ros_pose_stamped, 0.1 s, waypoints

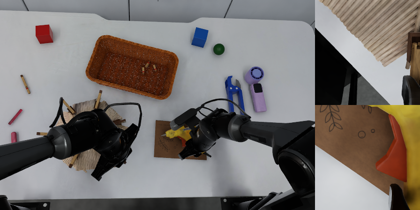R 199 -182 44, -1 0 -100, 57 -82 -1, 29. L 145 49 140, -9 -11 -99, 80 -60 0, 6. Camera 3 7 862, 38 -8 -92, -2 -100 7
right_pose: {position: {x: 0.1988, y: -0.1820, z: 0.0439}, orientation: {x: -0.955, y: -0.296, z: 0.004, w: 0.002}}
right_gripper: {position: 0.0290}
left_pose: {position: {x: 0.1453, y: 0.0486, z: 0.1402}, orientation: {x: 0.893, y: 0.445, z: -0.063, w: 0.029}}
left_gripper: {position: 0.0061}

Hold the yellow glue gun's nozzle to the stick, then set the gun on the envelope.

right_pose: {position: {x: 0.1991, y: -0.1819, z: 0.0434}, orientation: {x: -0.956, y: -0.295, z: 0.005, w: -0.001}}
right_gripper: {position: 0.0000}
left_pose: {position: {x: 0.1495, y: 0.0507, z: 0.1402}, orientation: {x: 0.893, y: 0.444, z: -0.062, w: 0.031}}
left_gripper: {position: 0.0000}
